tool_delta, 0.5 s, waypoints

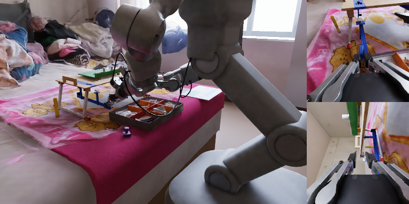R -202 314 1191, -99 0 -12, 0 100 0, 29. L -211 389 1057, -59 62 52, 66 -1 75, 9. Camera 466, 0 33 94, 100 0 0

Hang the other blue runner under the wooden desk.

R500500500500500500501 L526501527505501498491
